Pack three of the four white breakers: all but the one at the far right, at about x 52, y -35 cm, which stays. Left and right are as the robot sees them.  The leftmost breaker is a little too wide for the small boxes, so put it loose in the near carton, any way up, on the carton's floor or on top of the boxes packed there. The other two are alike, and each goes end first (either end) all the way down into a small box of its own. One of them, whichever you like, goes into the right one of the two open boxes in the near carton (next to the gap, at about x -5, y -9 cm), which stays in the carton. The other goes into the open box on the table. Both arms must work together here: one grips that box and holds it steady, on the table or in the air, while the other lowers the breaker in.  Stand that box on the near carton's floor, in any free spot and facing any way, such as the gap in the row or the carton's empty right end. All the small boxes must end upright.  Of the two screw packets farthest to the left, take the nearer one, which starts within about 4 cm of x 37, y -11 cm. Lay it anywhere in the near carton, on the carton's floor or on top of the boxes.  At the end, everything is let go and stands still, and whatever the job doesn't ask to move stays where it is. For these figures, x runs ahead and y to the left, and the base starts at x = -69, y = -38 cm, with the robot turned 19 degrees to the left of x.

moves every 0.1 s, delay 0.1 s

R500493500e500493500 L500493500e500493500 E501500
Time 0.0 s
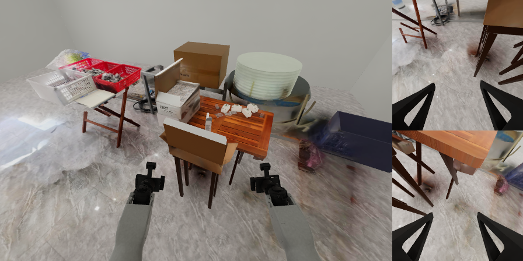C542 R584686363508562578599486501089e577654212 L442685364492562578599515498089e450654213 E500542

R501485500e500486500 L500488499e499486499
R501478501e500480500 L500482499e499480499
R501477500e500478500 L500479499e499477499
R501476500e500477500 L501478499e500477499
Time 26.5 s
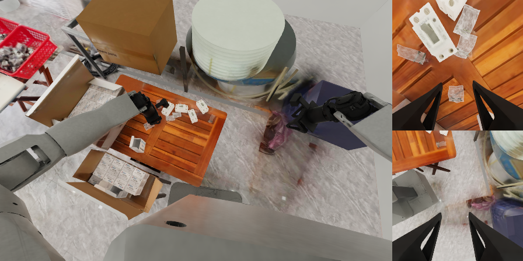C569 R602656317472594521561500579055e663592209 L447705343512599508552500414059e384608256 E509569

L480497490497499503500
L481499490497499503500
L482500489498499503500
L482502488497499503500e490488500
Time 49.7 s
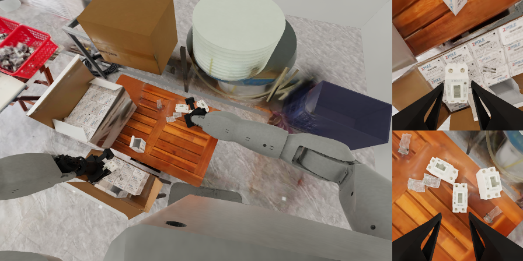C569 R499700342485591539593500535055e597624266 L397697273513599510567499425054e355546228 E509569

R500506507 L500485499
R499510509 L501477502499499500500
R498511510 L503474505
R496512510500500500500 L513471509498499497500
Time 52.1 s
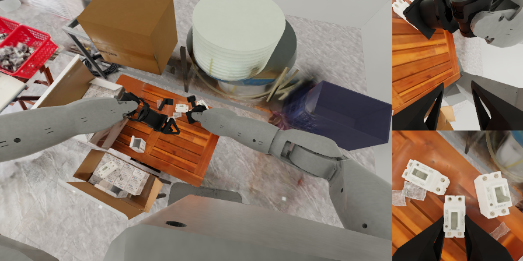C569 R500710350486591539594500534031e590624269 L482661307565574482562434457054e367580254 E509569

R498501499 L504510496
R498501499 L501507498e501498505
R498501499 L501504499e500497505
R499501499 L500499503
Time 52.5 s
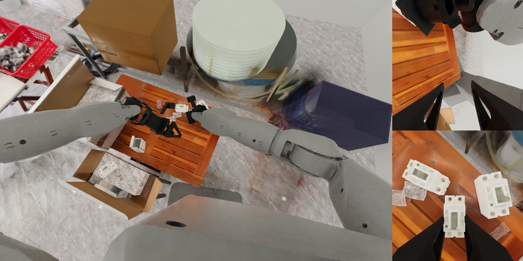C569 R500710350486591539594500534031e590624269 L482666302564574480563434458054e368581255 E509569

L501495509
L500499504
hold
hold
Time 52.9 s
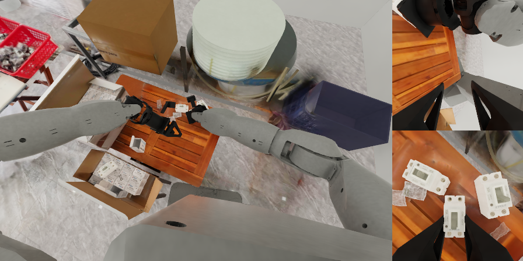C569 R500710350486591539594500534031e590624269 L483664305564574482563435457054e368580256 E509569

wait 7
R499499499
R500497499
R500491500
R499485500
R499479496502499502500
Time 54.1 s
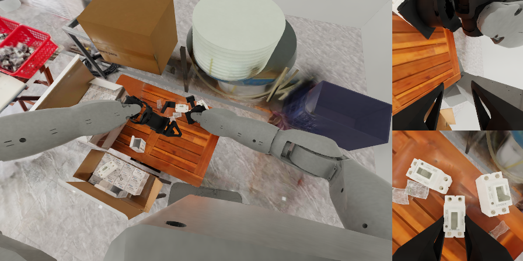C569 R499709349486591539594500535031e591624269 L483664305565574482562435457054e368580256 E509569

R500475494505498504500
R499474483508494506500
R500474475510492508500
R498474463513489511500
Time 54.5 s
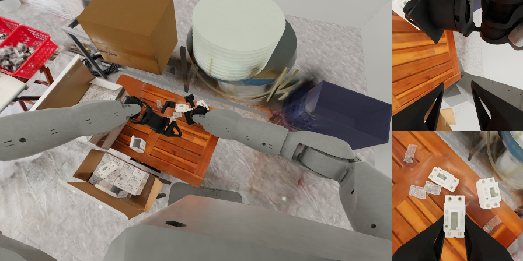C569 R497698344478587545591502541031e599622266 L483664305565574482562435457054e368580256 E509569

R498476456516487513500e546506466
R497479446519484516500e548509456
R496487435519482518500
R497493431518482517500
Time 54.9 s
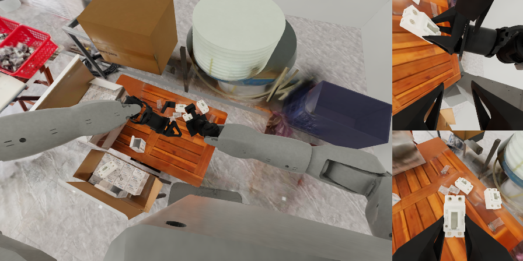C569 R493686329452566558579505561031e615623256 L483664305565574482562435457054e368580256 E509569

R498491440518484516500e530510452
R497487457516488514500e519513454
R495487460514489514500e514513457
R495495461509490510500
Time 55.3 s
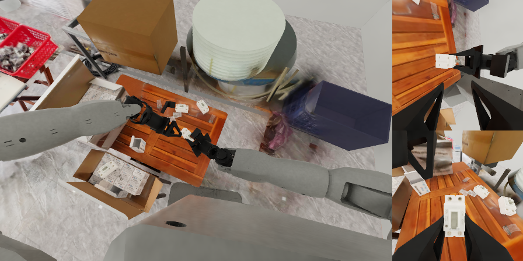C569 R492682308429539558563501577031e627624241 L483664305565574482562435457054e368580256 E509569

R498500470505493506500
R500498487503497504500e502507481
R501494499503500503500e499509482
R501497502
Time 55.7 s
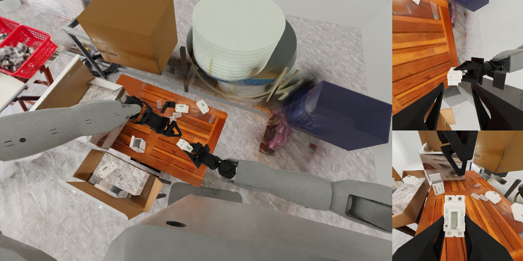C569 R490681299421530553556499583031e629627233 L483664305565574482562435457054e368580256 E509569

R498503493
R498502494
hold
hold
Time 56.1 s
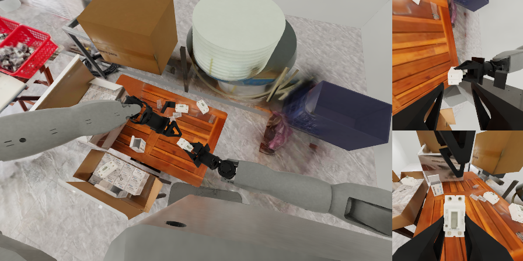C569 R490681298421529554556499583031e628628230 L483664305565574482562435457054e368580256 E509569

hold
hold
hold
hold
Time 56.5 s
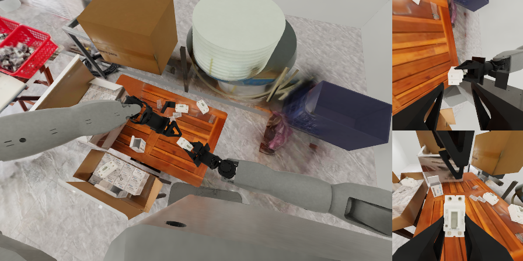C569 R490681298421529554556500583031e628628230 L483664305565574482562435457054e368580256 E509569

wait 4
L500503499
L501504499
L503506498
L504509498
L506512496499500500500
L507515495
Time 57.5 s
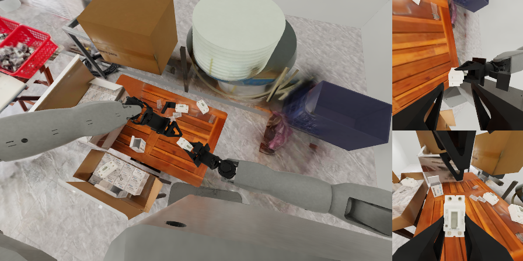C569 R490681298421529554556500583031e628628230 L484666305565574482562435457054e369581256 E509569

L507517494499501500500e505506508
L507517495e505505509
L507512499
L508506506
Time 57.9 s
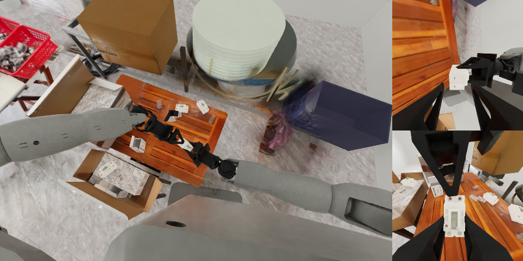C569 R490681298421529554556500583031e628628230 L485673301564574479563434459054e370584258 E509569

L505507502501501499494
L503507499500501499494
L502504500500500500489
L501503499500500500489
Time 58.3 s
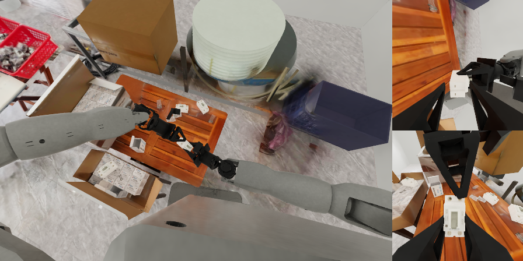C569 R490681298421529554556500583031e628628230 L487674303565573480561434457047e371585259 E509569

L501502499500500500489
L501502499500500500489
L501502499500500500489
L501502499500500500489
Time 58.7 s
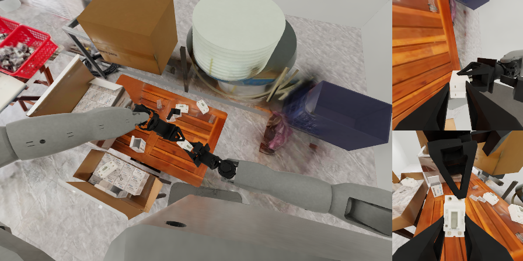C569 R490681298421529554556500583031e628628230 L487674303566573481561434457029e372585259 E509569

L501502499500500500489e500498504
L501502499500500500494e500498504
L500501501500501501494
R500500503 L499499503501501500494
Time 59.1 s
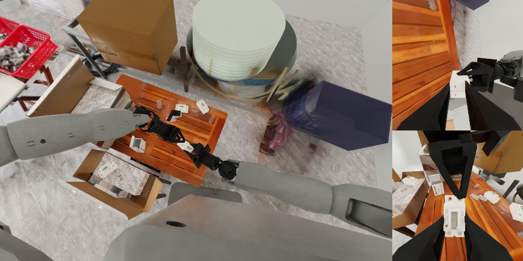C569 R491681297421529553556500583031e629628230 L488675302566573481561433458029e372585260 E509569

L499500501500500500505
hold
hold
hold
R500501500500500500524
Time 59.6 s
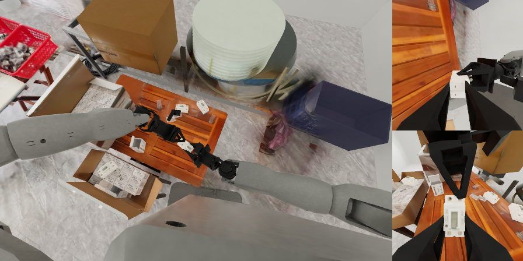C569 R491681297421529553556500583031e629628230 L488675302566573481561433458029e372585260 E509569

R500501500500500500524
R500502499499499500516
R500503498
R500504498
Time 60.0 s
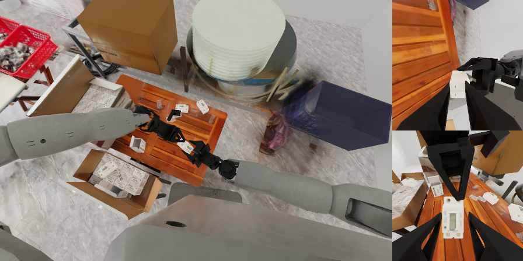C569 R490681297420528554556500583054e629628230 L488675302566573480561433458029e372585260 E509569

R501504499
R501504499
R502504497500500499516 L499500501
R504504497500500499516 L498499502
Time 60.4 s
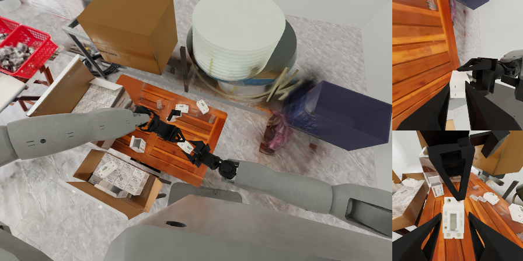C569 R490681297420528554556500583057e629628230 L488675302566573480561433458029e372584260 E509569

R506505494500499499510 L496496503501501501500
R508505493e505502487 L494493505
R505508493500497499500e502504488 L487490506503504502500
R500513492499496500500 L482489506505507503500
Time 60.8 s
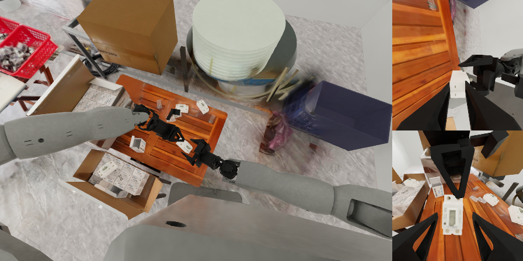C569 R491679298420526553555499583070e629628229 L486673302565573479561434457029e371583260 E509569

R486518489499492500517 L474487505508512504500
R479521494499491500517 L470486505510515505500e490477498
R464521500500487501510 L463487504513519508500e490475496
R454520504501485502500 L458486504515524510500
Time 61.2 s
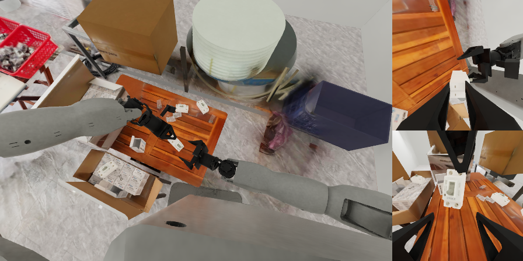C569 R484687293413526541543502590086e623631231 L475669303555580477554445437029e368576258 E509569

R444521510502484502500e448522523 L453486504518528512500
R437521513502483502500e438522524 L452488504520529512500
R436523510501484502500 L451491498520530513500
R435526506500484502500e431516524 L450490496519532513500
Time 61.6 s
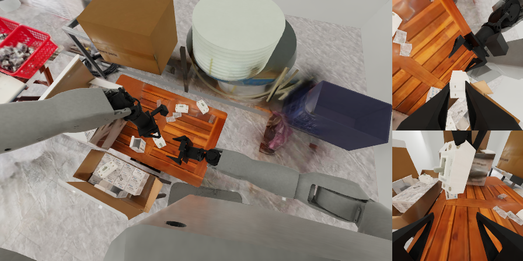C569 R468692299406523526527500596086e608636239 L460665305535591481536467413029e364568255 E509569

R441524504500486501500e434513520 L453491497518529512500
R446521506501488501500e436510516 L457490500517527511500e489482473
R456516505501492501500e448507511 L466492500513521509500
R466512503500495500500e459505507 L475497496509514506500
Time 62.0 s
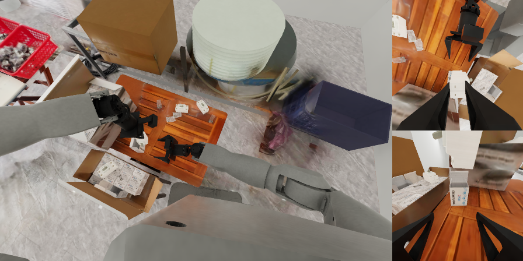C569 R447700300403521509510500600086e587640245 L442661306514599497501496400029e360561246 E509569

R480509499 L485502491504509504500
R490507499 L491500495503507503500
R499509500 L496500498501503501500
R502509499 L499501499
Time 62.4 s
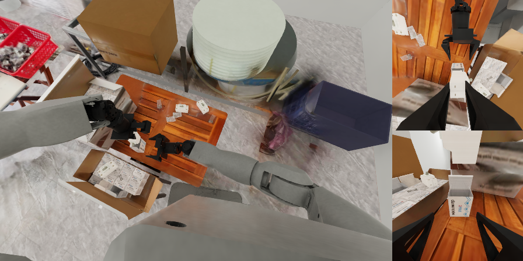C569 R441700300402520507507500600086e578640247 L438661303509600499493500400029e358558242 E509569

R502506498 L500502499
R502505498 L500502499
R502505498 L500502499
R501504498
R501504499
R500503499
R500503499
R500503499
R501503499
R500502499
R500502499
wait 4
R499502501 L499502500
R498502502 L499503500
R495503503 L498505500
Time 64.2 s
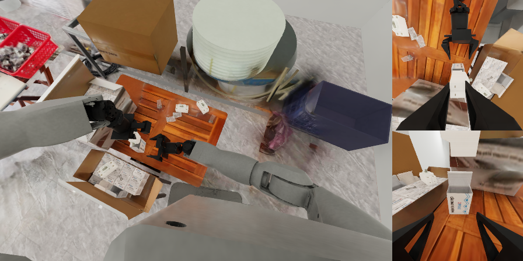C569 R441702301402521507507500600086e577640247 L438661303510600499492500400029e358558242 E509569

R492503504 L499506500500500501500
R485502504 L498509500
R482502504 L498511500500500502500
R479503505 L497512500
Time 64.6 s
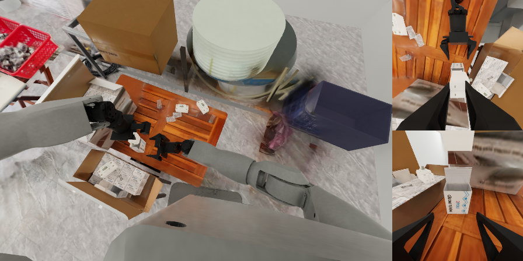C569 R438704302403522507508500600086e572640248 L437663303509600499492500400029e358559242 E509569

R478503504 L498512500500500502500
R479503503 L498511500
R481502502 L499510500
R485502501 L500507500500500501500
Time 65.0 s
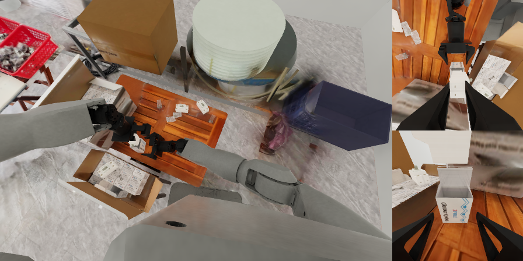C569 R431705304403522507507500600086e565640249 L436667303507600499492499400029e359560243 E509569

R488502501 L500506500
R492502500501500501494 L500504501
R495501500501500501494 L500503501
R497500500500500500489 L501502501
